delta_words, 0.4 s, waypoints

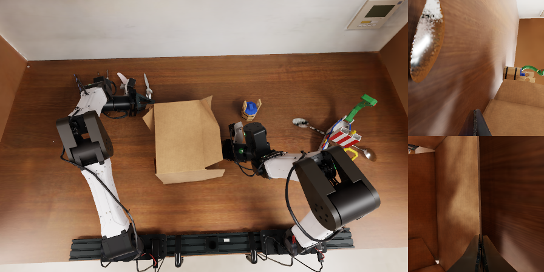R 39 761 248, -79 55 27, 59 81 6, 3. L -205 761 441, 90 36 25, 36 -93 7, 0. Camera 793, 0 93 36, 100 0 0

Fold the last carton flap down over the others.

R right 0 close 3 L left 4 up 20 near 29 tipaway 2 ccw 1 tipleft 1
